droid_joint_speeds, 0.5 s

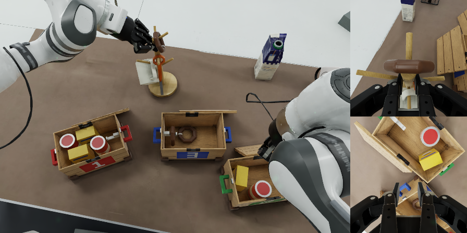R joints 23 -22 3 -130 1 115 147, 417 -199 256, 10 3 -99, -86 50 -8, 34. L joints 32 28 -54 -93 -21 133 73, 716 181 249, 23 -66 -72, -95 -32 -2, 22. Camera 147 0 880, 44 9 -89, 19 -98 -1

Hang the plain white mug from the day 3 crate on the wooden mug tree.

[0.00, 0.00, 0.00, 0.00, 0.00, 0.00, 0.00, 0.61, -0.07, 0.19, 0.00, 0.27, 0.11, -0.33, 0.17, 1.00]
